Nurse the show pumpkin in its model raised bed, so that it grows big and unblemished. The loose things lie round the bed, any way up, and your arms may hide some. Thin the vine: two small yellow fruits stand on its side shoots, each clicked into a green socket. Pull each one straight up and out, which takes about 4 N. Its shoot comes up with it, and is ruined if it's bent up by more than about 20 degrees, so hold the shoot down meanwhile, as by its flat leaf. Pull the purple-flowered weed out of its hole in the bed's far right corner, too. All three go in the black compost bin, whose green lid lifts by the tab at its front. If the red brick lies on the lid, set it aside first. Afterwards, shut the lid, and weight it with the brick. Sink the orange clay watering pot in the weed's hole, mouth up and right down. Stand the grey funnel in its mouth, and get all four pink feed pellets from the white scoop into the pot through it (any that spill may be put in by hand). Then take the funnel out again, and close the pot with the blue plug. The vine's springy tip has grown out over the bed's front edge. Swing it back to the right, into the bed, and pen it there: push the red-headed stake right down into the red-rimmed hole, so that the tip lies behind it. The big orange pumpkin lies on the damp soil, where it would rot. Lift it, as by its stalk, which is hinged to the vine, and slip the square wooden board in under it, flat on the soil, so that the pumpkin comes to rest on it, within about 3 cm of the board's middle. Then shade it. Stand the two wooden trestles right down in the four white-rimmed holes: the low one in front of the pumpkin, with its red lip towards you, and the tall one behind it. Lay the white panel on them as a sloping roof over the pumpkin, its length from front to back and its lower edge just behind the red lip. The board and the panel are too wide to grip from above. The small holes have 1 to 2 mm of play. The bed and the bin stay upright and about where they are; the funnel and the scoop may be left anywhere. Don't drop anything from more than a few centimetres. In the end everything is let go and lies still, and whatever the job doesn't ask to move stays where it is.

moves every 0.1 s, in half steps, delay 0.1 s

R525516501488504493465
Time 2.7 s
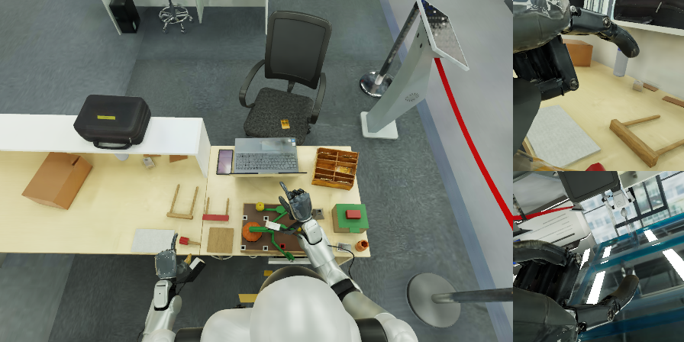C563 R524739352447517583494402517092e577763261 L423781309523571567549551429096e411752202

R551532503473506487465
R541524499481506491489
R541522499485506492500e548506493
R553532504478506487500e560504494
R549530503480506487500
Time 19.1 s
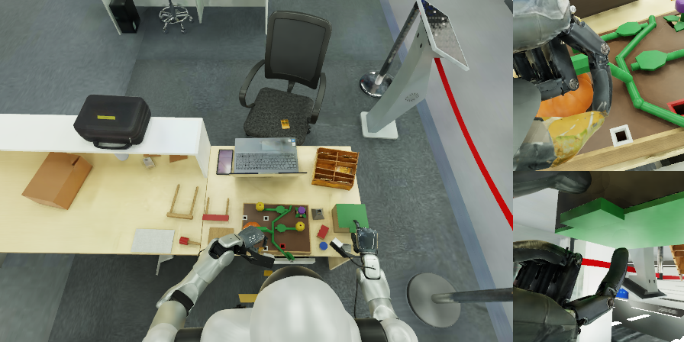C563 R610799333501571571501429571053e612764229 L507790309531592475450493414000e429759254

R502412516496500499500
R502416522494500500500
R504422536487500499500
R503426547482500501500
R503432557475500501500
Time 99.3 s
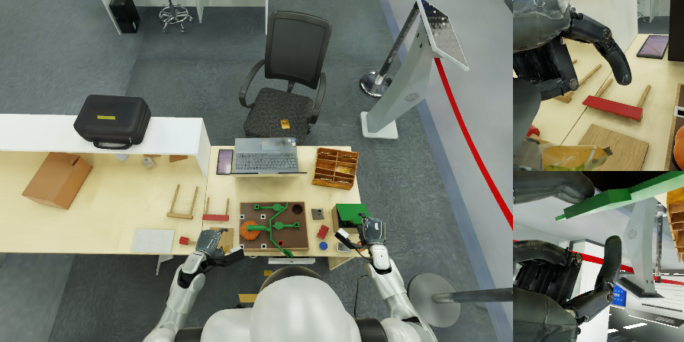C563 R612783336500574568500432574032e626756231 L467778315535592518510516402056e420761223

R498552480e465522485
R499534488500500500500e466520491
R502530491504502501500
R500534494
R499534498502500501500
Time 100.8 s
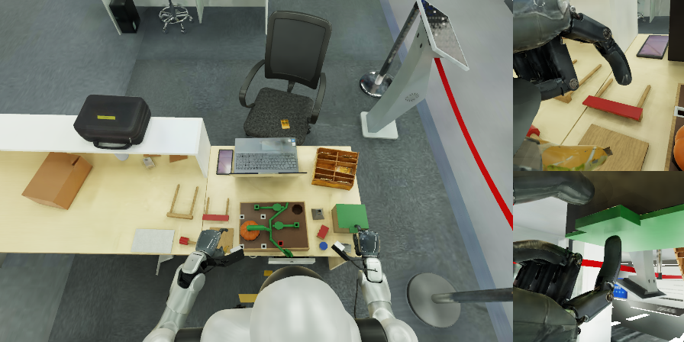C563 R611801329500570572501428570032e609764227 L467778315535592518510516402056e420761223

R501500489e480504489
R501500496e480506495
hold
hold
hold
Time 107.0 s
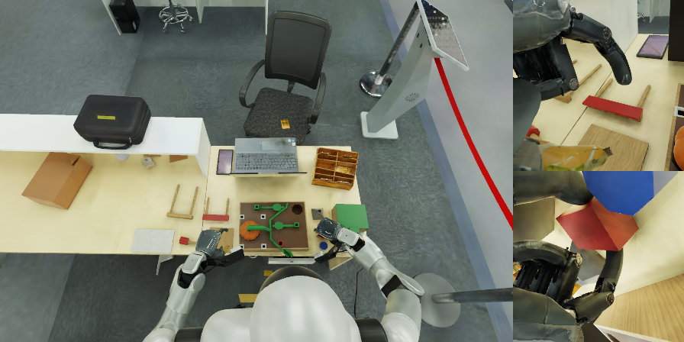C563 R577819331505598519414495551034e623751262 L467778315535592518511516402056e420761223

R502464501
R502488501
hold
hold
hold
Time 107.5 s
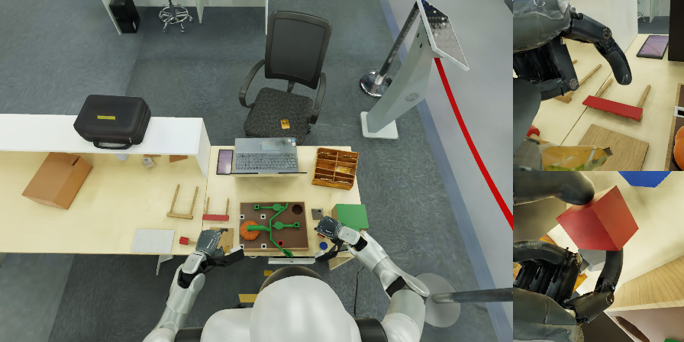C563 R577813331505598520414494551034e626749261 L467778315535592518511516402056e420761223

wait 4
R502460506501498498490
R499418513503498495490
R513404523505498495490
R523412525
R544428525
R557438526
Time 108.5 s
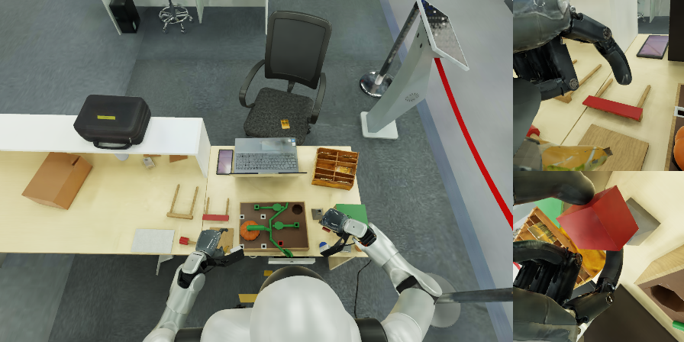C563 R581795334508598520413497550034e633742263 L467778315535592518511516402056e420761223

R569458522
R570472520502502499490
R563482516e525462501
R564494513501502502490e521466502
R568504514501502502490
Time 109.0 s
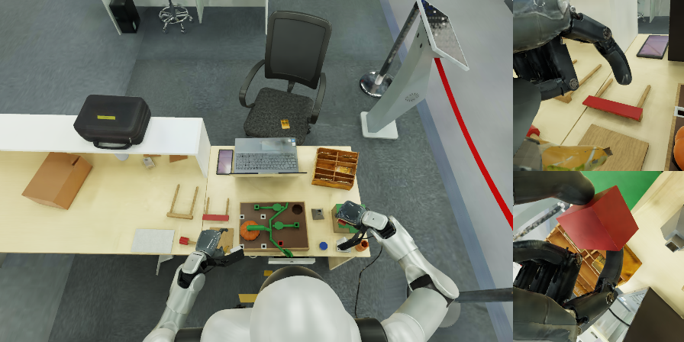C563 R596786339507598521414495550034e640734263 L467778315535592518511516402056e420761223

R557508509
R541514507499502502490
R535520505
R524518504499502502490e503488510
R509520502e501488512
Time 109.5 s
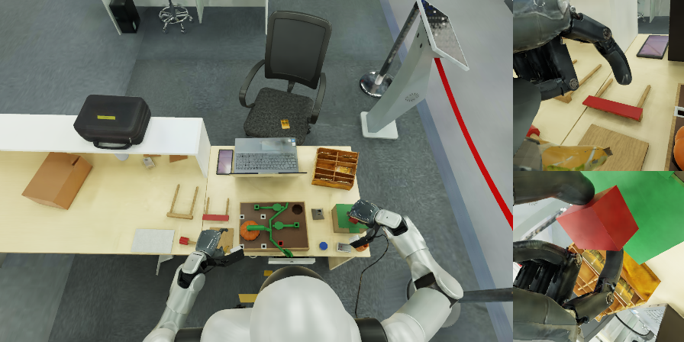C563 R608789341505598520415494552034e641732263 L467778315535592518511516402056e420761223

R507518502
R502518501
R500516500
R499516498
R499516498
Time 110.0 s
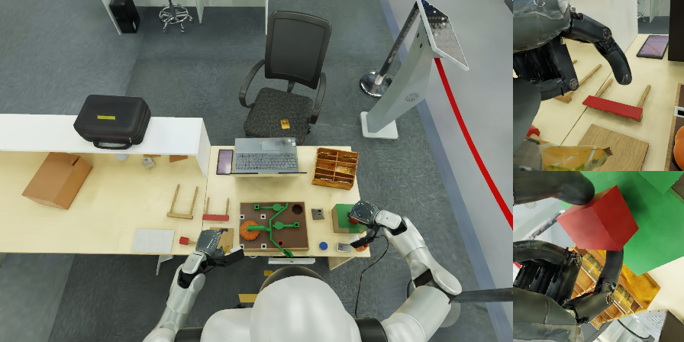C563 R610793341505598521415493552034e641731265 L467778315535592518511516402056e420761223

R499516498e499492511
R498516499e499490513
R502506501
hold
hold
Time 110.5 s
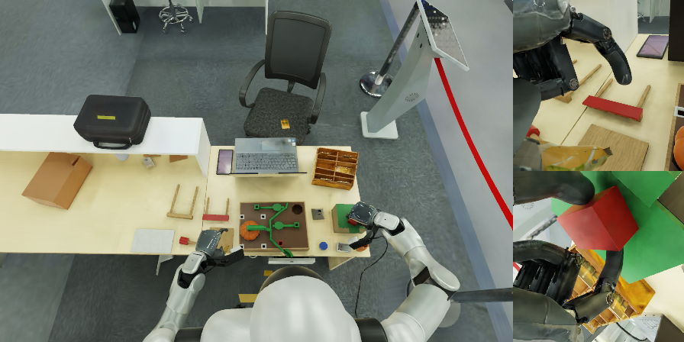C563 R610796341505598520415494552034e640730266 L467778315535592518511516402056e420761223

hold
R500502500501500502530
R500500500501500502530
R500502500498500501521
R499502498498500501505
hold
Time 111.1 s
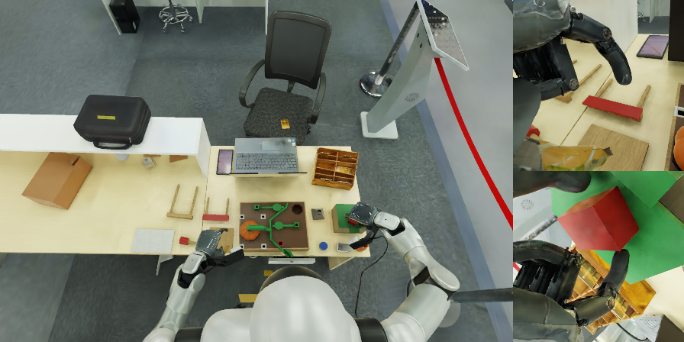C563 R610796341504598520415493552055e640730266 L467778315535592518511516402056e420761223

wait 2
R499462496500502500500
R500424494501506502500
R511426487502518506500
R516450475501528510500
R526474453497532511500
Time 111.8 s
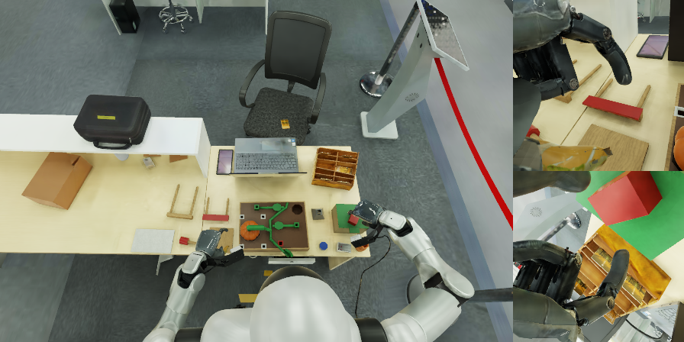C563 R610784339502598520421490560055e646724261 L467778315535592518511516402056e420761223

R533486441495534512500
R536504434493534512500
R535514432493532512500
R523512456495518505500
R518520462493518506500
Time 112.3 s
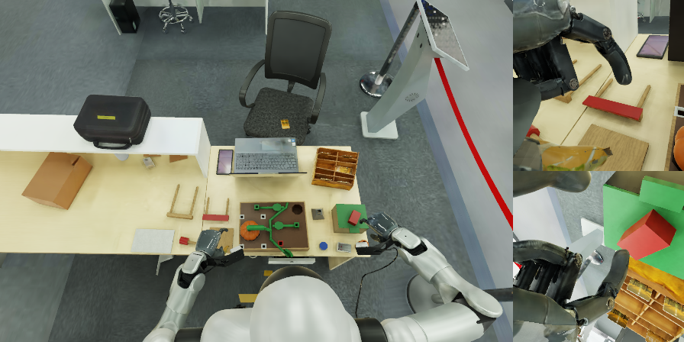C563 R618782325496599517443484581055e654715248 L467778315535592518511516402056e420761223

R519526455493530512500
R520542453487534512500
R514546461487532512500
R505546474487528512500
R500544484487524512500
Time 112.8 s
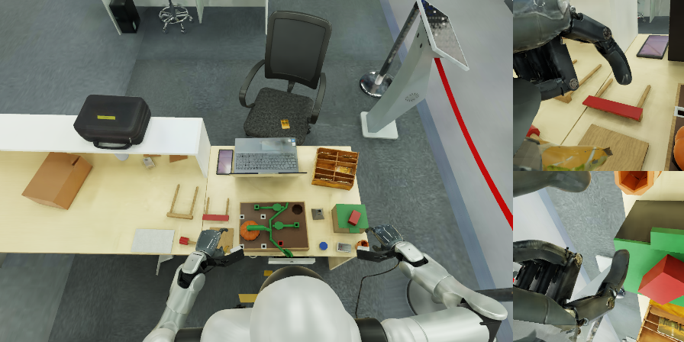C563 R622790316489599511469486594055e655713244 L467778315535592518511516402056e420761223

R498536492492520508500
R496528495493514506500
R495524497493510506500
R498520501495510505500
R498518499495508504500
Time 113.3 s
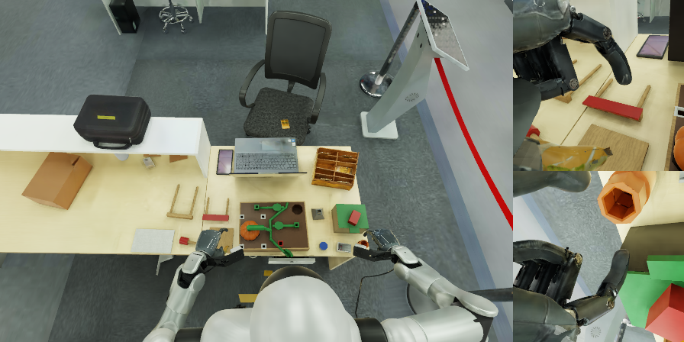C563 R622798315483598506484491598055e653718245 L467778315535592518511516402056e420761223

R498514499495506504500
R498514499497508503500
R498514501497508503500
R498514499497506503500
R500508500
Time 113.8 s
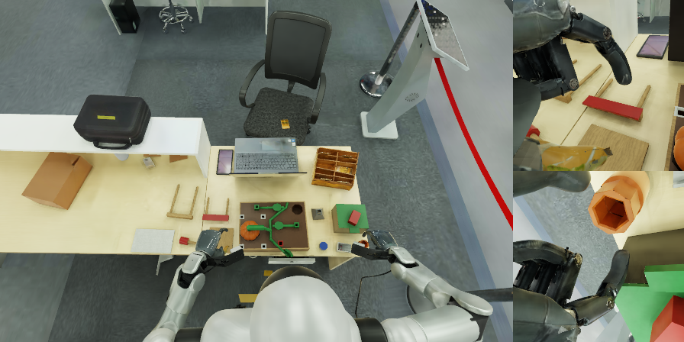C563 R621802314480598504491494599055e652721245 L467778315535592518511516402056e420761223

hold
hold
hold
R500510500500498500500
R500516500500496500500
R498516501
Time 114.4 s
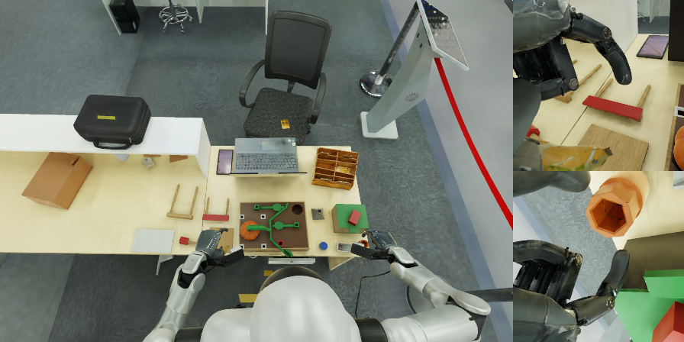C563 R621803315480598503491495599055e652722246 L467778315535592518511516402056e420761223

R498514501500496500500
R498514501
R501514502500496500500
R499512502
R499508502
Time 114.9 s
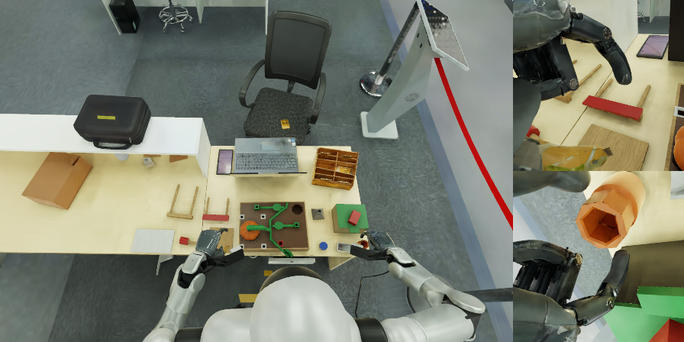C563 R621807315479598503489495599055e650725246 L467778315535592518511516402056e420761223

hold
hold
hold
hold
R500500500499498498460
R500500500499498498460
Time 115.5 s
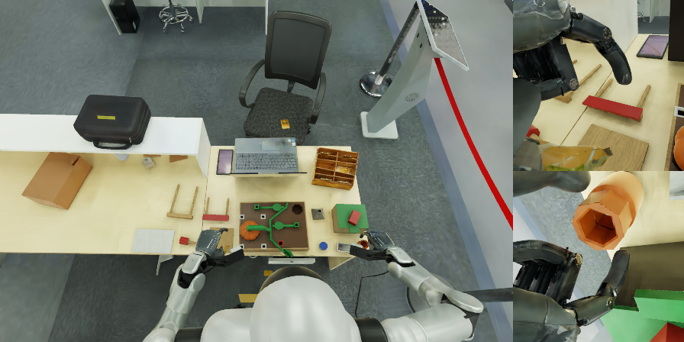C563 R621808315480598502488495599046e650726247 L467778315535592518511516402056e420761223

R500500500500500500467
R500500500500500500467
R500500500500500500467
R500474500
R500450500
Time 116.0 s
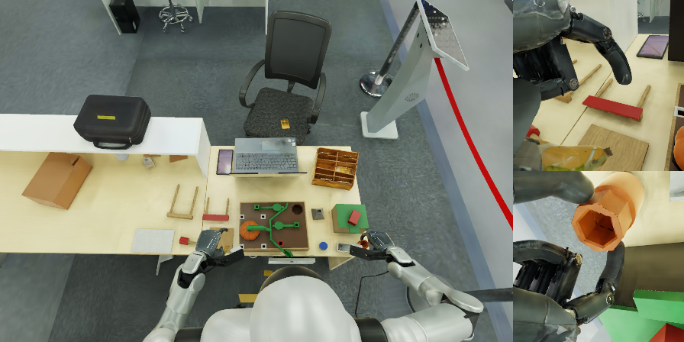C563 R621807315480598502487495599037e650725247 L467778315535592518511516402056e420761223

R505462503
R502488501
R500498500
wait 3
R495478495497498505490
R486458494494496510490
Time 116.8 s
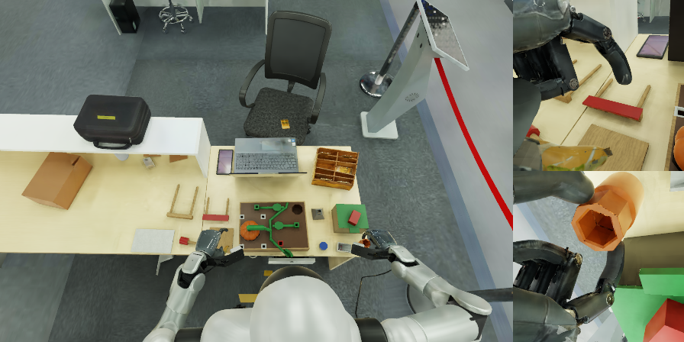C563 R620801314479598501487496599037e652721246 L467778315535592518511516402056e420761223

R462462492497494511490
R440478488499492511490
R458492491498494507490
R456500498497496505490
R439502505499498504490
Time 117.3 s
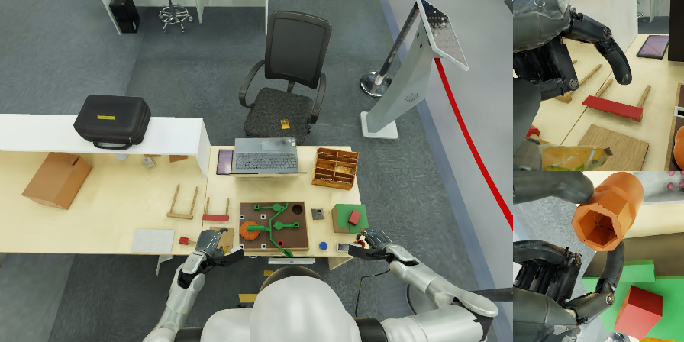C563 R611795312472596497483498599037e653719246 L467778315535592518511516402056e420761223

R424500504500496506490
R427500514499496504490
R429498522
R430496526501496504490
R431492530
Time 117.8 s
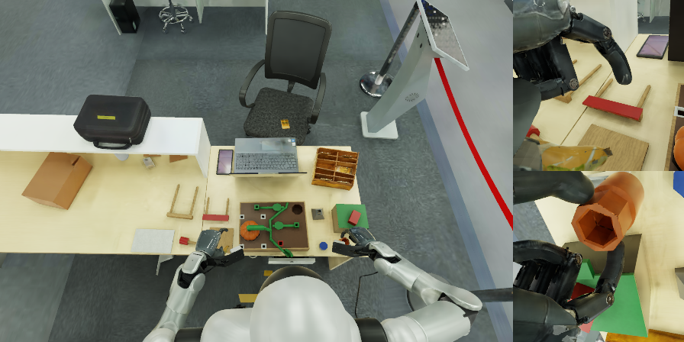C563 R594796315469595496481498598037e649727250 L467778315535592518511516402056e420761223

R435492537
R436490539
R439488542502498499490
R440486546
R443486547502498501490
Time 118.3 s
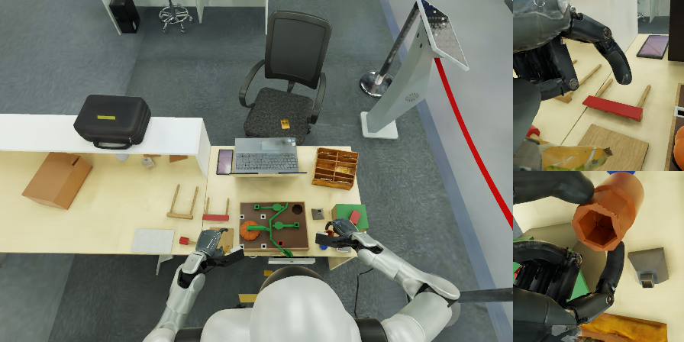C563 R578794324469595495480498598037e640735259 L467778315535592518511516402056e420761223

R445484549502498499490
R447484550503498497490
R448482552e451524539
R450482553503498497490e448520537
R451482555
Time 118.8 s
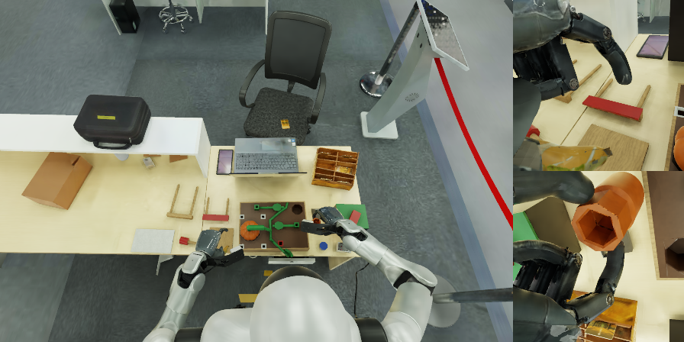C563 R565790337471596496478498598037e629741270 L467778315535592518511516402056e420761223

R453480555504500499490
R456482558503500495490
R458486557505498495490
R462488550505498495490
R476492532
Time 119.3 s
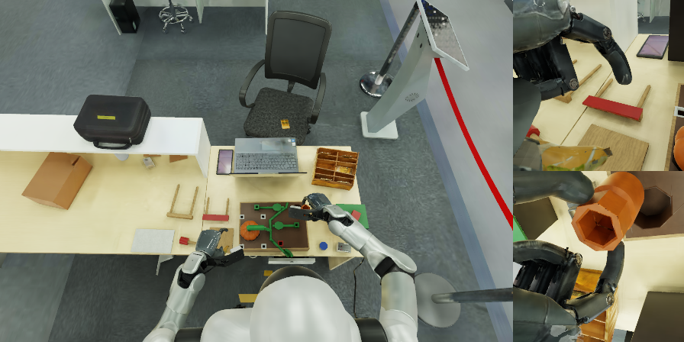C563 R554787351474597498478496597037e616742280 L467778315535592518511516402056e420761223

R480498526503500497490
R483504528503500495490e464506512
R483502519503500495490
R490508509
R497518503
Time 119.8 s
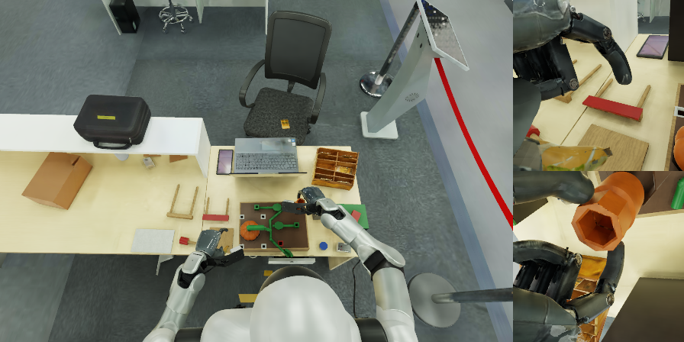C563 R550786357478598501478494597037e608742285 L467778315535592518511516402056e420761223

R496520501501500498490
R496516501
R496514501
R498514501
R496514501499498498490
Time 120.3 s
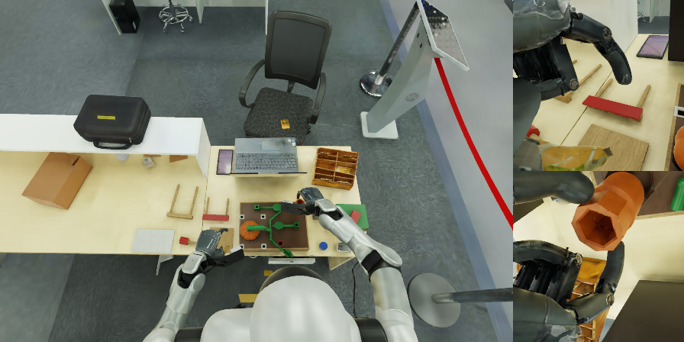C563 R550790358479598501478494597037e606743285 L467778315535592518511516402056e420761223

R498512501
R498506499e490510494
Re492510494
R495502497
hold
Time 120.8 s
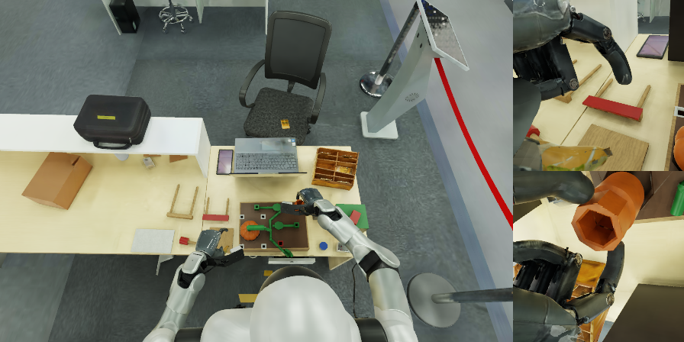C563 R550792358480598501477494597037e605744284 L467778315535592518511516402056e420761223

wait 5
R500506500501500498490
R501512498
R501520496
R499524498
R499530498
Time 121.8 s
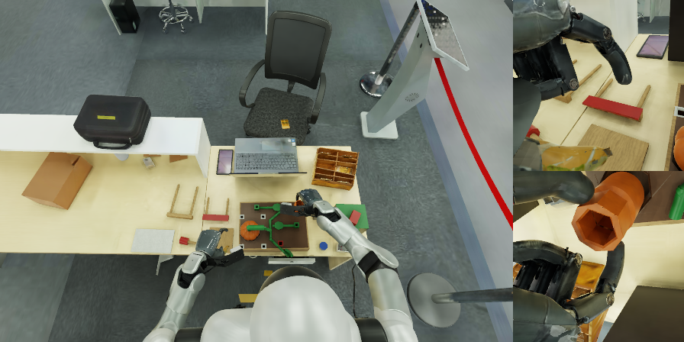C563 R549795358481598502477494597037e604745284 L467778315535592518511516402056e420761223

R500532500
R499530498
R499516498
R499512498
R500514500e488510493
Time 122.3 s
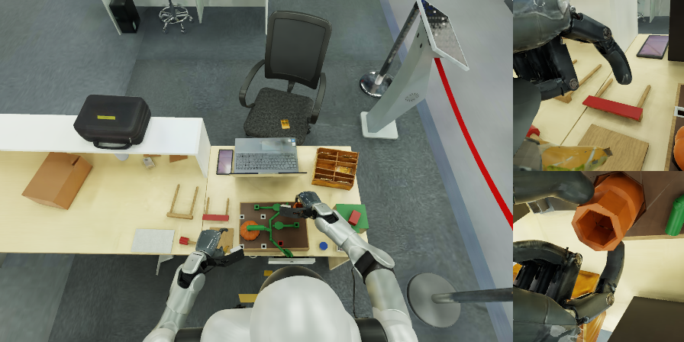C563 R549801358481598502477494597037e601746283 L467778315535592518511516402056e420761223

R500516500e486512494
R499516498
R500514500
R500512500
R500510500
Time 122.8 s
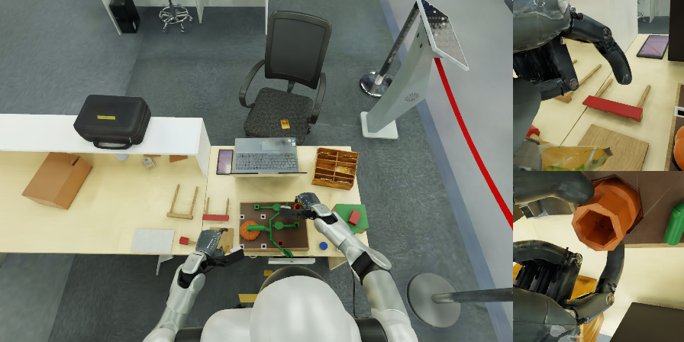C563 R549804358481598502477494597037e599748282 L467778315535592518511516402056e420761223

R500506500
R501506498
R501506498
R501504498
R501506498
R501506498
R501504498
R501504498
R501506498
R501506498
R501504498
R501504498
R501504498
R501504498499500498527
R501506498499500498527
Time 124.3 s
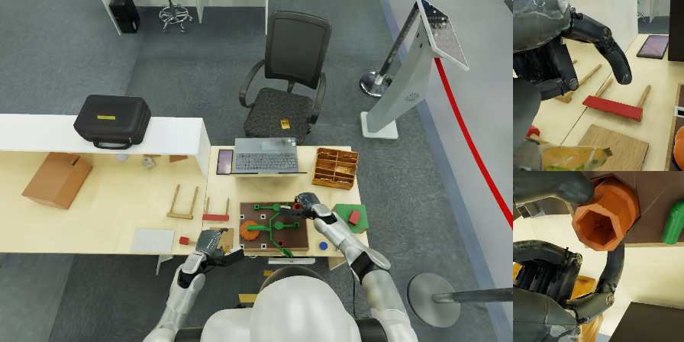C563 R549804358481598502477493597037e598748282 L467778315535592518511516402057e420761223

R501506498499500498521
R502500499499500498505
hold
hold
hold
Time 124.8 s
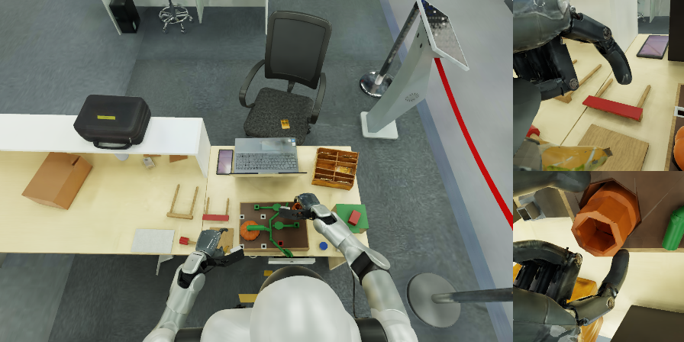C563 R549805358482598501477494597055e599748282 L467778315535592518511516402057e420761223

R504464499
R510426497499502498500
R520438505498504494500
R527468507495506491500
R545494506492508488500
R562506508492510488500
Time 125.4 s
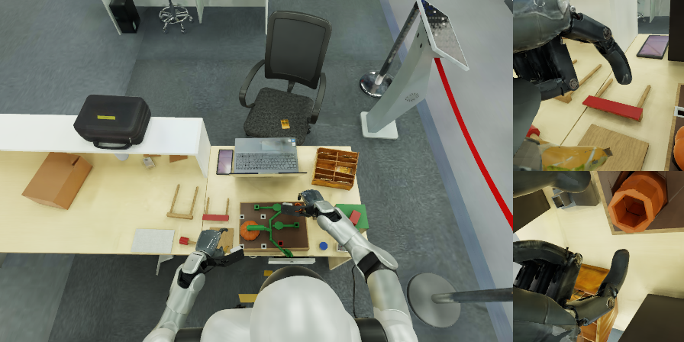C563 R553795357488599499479499598055e604746283 L467778315535592518511516402057e420761223

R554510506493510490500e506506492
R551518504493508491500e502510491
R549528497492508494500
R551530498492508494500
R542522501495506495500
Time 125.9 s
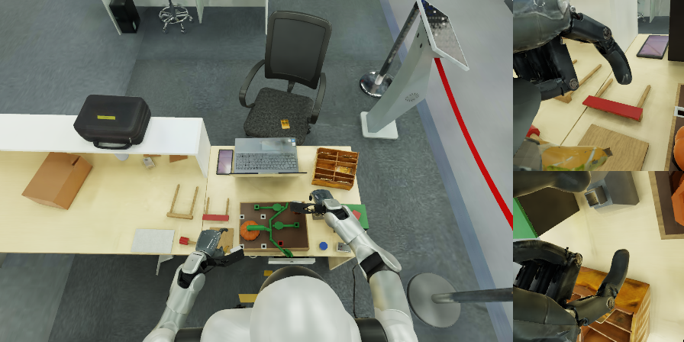C563 R567799358496600493487506599055e606746282 L467778315535592518511516402057e420761223

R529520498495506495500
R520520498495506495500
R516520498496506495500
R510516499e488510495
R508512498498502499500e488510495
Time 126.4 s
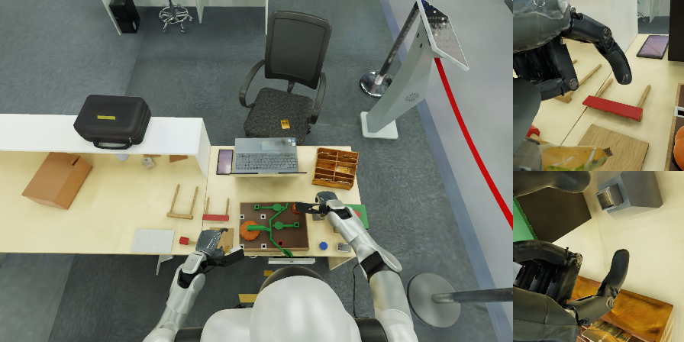C563 R574805358500599489492510599055e606746282 L467778315535592518511516402057e420761223

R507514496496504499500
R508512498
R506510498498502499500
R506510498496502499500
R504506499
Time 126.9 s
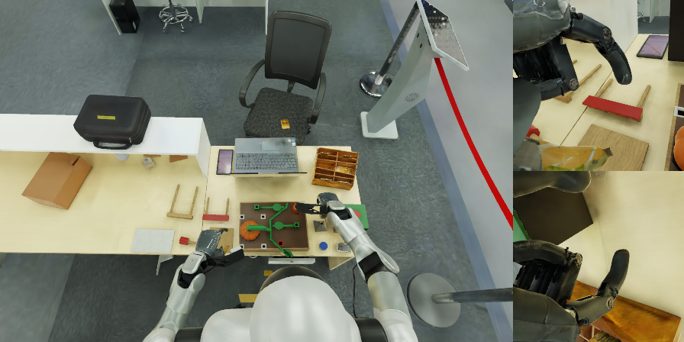C563 R576808357501599487495513599055e604747281 L467778315535592518511516402057e420761223

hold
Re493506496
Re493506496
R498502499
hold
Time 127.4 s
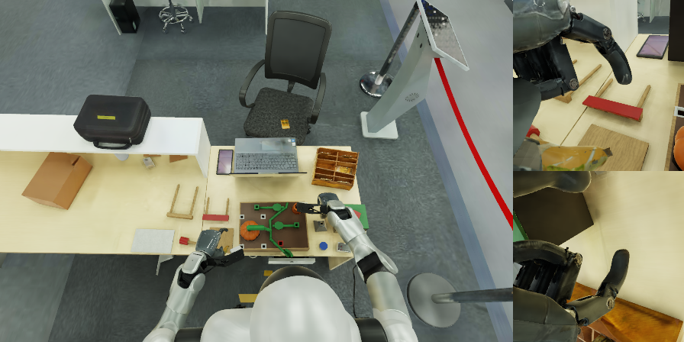C563 R576808357501599486495514599055e603747281 L467778315535592518511516402057e420761223

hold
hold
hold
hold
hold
